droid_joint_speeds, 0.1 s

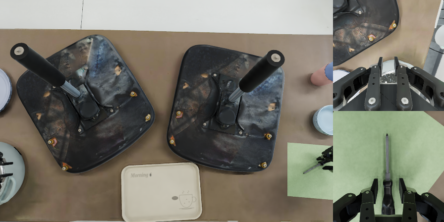R joints -15 0 -17 -140 7 131 -155, 384 -618 20, -9 16 -98, 87 48 0, 38. L joints 1 -33 0 -133 -1 100 91, 377 439 273, 0 -1 -100, -100 -7 0, 26. Camera 450 15 874, 15 -1 -99, 1 -100 1

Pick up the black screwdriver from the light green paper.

[0.00, 0.00, 0.00, 0.00, 0.00, 0.00, 0.00, 0.61, 0.00, 0.00, 0.00, 0.00, 0.00, 0.00, 0.00, 0.68]
